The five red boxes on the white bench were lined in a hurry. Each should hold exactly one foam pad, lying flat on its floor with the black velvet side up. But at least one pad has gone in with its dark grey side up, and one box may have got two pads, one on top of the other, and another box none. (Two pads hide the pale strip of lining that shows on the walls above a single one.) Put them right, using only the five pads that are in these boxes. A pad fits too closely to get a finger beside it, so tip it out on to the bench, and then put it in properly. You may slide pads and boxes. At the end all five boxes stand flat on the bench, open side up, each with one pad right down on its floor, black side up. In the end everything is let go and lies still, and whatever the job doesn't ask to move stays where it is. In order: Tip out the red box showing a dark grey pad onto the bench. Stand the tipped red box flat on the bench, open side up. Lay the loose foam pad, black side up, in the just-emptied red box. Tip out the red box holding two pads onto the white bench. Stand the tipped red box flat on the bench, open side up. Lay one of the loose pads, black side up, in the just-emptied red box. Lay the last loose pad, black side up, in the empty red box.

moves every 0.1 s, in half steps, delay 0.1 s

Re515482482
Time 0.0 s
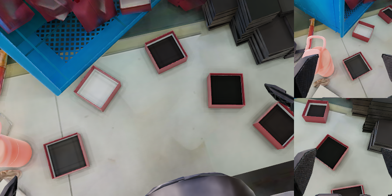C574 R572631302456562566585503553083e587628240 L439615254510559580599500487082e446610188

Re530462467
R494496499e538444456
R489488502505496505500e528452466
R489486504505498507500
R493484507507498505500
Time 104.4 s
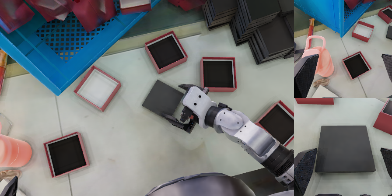C574 R517668298428550548555499584082e580636242 L439615254511559580599500487082e446610188

R491500492
R491496492
R491496492
R491494492
R491494492
R491494492
R489494492
R489494492
R491496494
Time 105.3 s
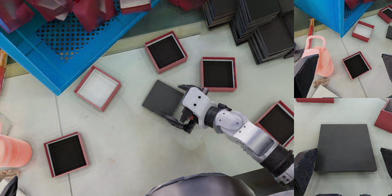C574 R516669298428550548554499584082e579636242 L439615254511559580599500487082e446610188

R493496495
R493496495
R495496495
R495496495
R495496495
R495496495
R495496495
R494496497
R494496497
R494496497
R494496497
R494498497
R490500490511498494500
R485504483525496486500
R486512485527496484500
R491520492520498489500
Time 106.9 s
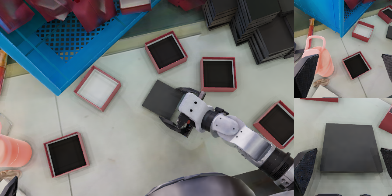C574 R515670296429550550553491585082e579636241 L439615254511559580599500487082e446610188

R496518497511500496500
R502516500
R503508505
R505504509
R505502509
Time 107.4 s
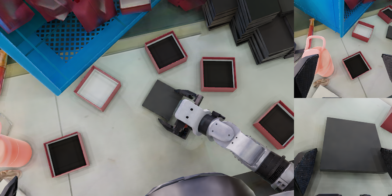C574 R514672295430548553552483584082e578637240 L439615254511559580599500487082e446610188

R506504509498500500500
R508504510496500501500
R508506510487500506500
R508508510480502509500
R507510507478502510500
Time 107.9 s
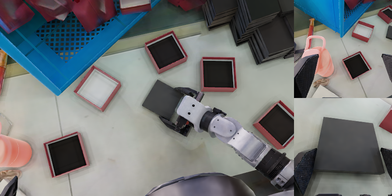C574 R515673297428548550551487585082e578637242 L439615254511559580599500487082e446610188

R505510507478502512500
R503506505484500509500
R502502502491502505500
hold
hold
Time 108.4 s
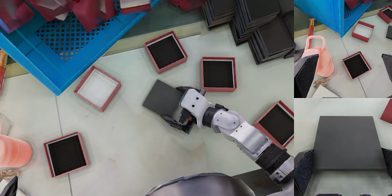C574 R516674298426550545552500585082e577637243 L439615254511559580599500487082e446610188

hold
hold
R502500502500500500488
R502500502500500500488
R502500502500500500492
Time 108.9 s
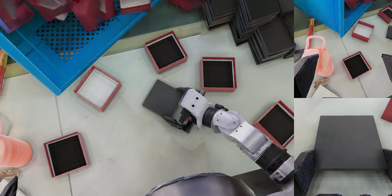C574 R516674298426550545552501585076e578637243 L439615254511559580599500487082e446610188

hold
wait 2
R500484502502500500506
R500470502
R475434506503496492500
R450412509507492483500
